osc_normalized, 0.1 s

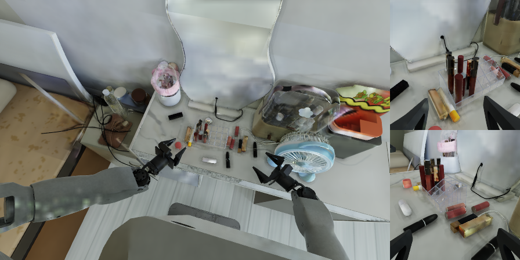R 429 -158 95, 49 87 -6, 87 -49 0, 89. L 389 207 147, 87 -44 -21, -45 -89 0, 59. Base. Head 15 66. Camera 142 72 931, 39 10 -92, 26 -96 0

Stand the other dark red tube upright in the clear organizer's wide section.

[-0.014, 0.017, 0.030, 0.006, -0.013, 0.002, -0.98, 0.000, 0.000, 0.000, 0.000, 0.000, 0.000, -0.34, 0.000, 0.000, 0.000, 0.000, 0.000]
